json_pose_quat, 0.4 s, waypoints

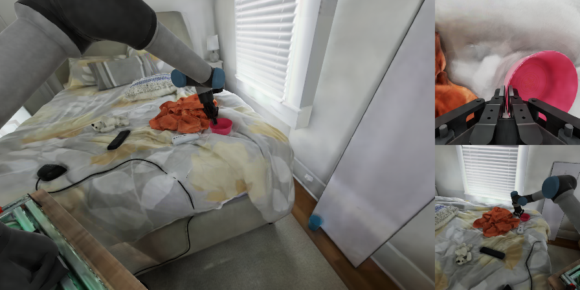R 772 96 38, -6 -30 -95, -33 -89 30, 4. Camera 126 -375 452, 66 48 -58, 53 -84 -8
{"arm": {"position": [0.772, 0.096, 0.038], "rotation": [0.154, 0.973, -0.170, -0.005], "gripper": 0.004}}

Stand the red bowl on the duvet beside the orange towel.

{"arm": {"position": [0.771, 0.097, 0.028], "rotation": [0.156, 0.973, -0.170, -0.008], "gripper": 0.000}}
